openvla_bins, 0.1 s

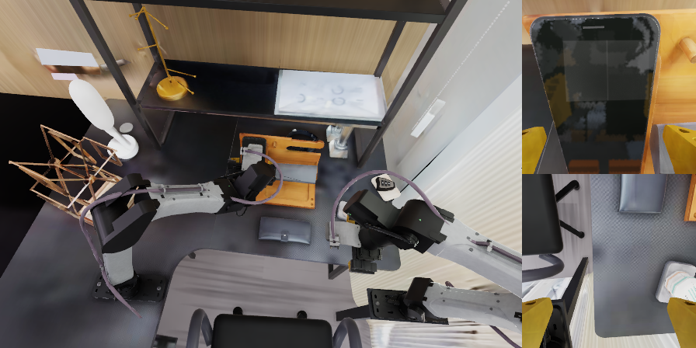R 239 185 695, -17 40 90, 10 -90 42, 93. L -25 -37 856, 9 -54 83, 99 10 -4, 94. Camera 842, 0 -51 -86

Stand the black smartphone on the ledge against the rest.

128 128 128 128 128 128 254 127 133 118 128 128 128 255
